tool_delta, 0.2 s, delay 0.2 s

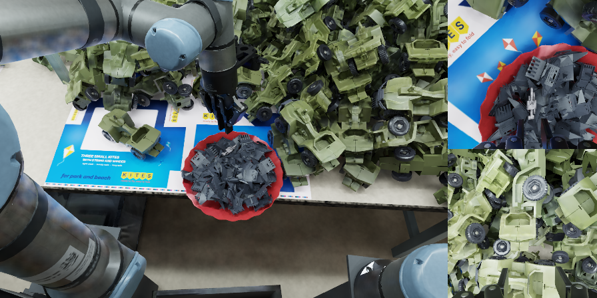R 454 327 444, 6 89 46, 99 -1 -11, 52. L 1 598 438, 9 97 -24, 70 -23 -67, 20. Camera 731, 0 85 53, 100 1 0

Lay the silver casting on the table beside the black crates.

R500500500500500500501 L501500535500500500499
